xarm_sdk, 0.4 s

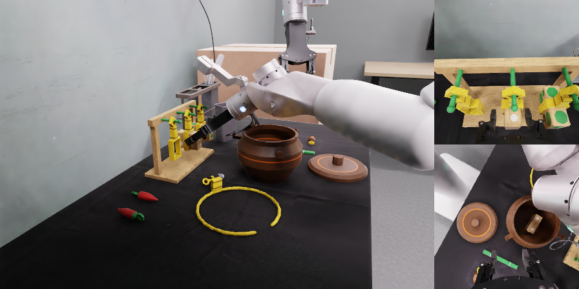R 439 -90 233, -19 32 -93, 85 53 0, 42. L 665 40 87, 80 3 -60, 4 -100 1, 48. Camera 275 695 364, 42 -83 -37, -90 -44 -2
right.set_servo_cartesian([439.0, -90.1, 233.0, 179.7, -22.1, 122.0])
right.set_gripper_position(509)
left.set_servo_cartesian([665.0, 40.3, 87.2, 179.3, -52.9, 2.9])
left.set_gripper_position(582)

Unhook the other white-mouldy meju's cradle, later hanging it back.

right.set_servo_cartesian([439.1, -90.2, 233.1, 179.7, -22.0, 122.0])
right.set_gripper_position(522)
left.set_servo_cartesian([676.8, 38.2, 87.5, 179.3, -53.0, 2.6])
left.set_gripper_position(581)
